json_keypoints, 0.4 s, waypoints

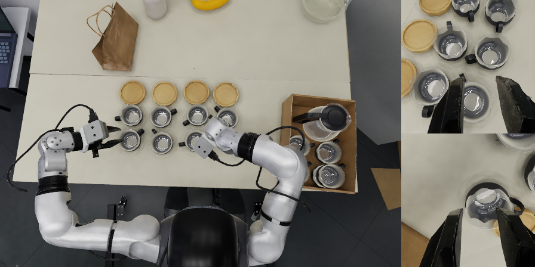R 292 -47 112, 15 -13 -98, 63 78 -1, 26. L 261 253 175, 27 -68 -68, -94 -34 -3, 26. Camera 142 1 896, 18 2 -98, 3 -100 -1
{"right": {"points": [274.4, -31.7, 229.6, 278.0, -65.2, 112.2, 306.9, -29.8, 111.8]}, "left": {"points": [227.7, 334.9, 256.5, 238.9, 245.3, 174.3, 282.1, 261.0, 175.9]}}

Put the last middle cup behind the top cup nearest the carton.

{"right": {"points": [268.9, -97.8, 244.7, 265.1, -127.5, 126.1, 296.2, -92.0, 125.6]}, "left": {"points": [225.0, 335.3, 278.8, 253.2, 236.3, 212.7, 294.0, 259.2, 212.4]}}
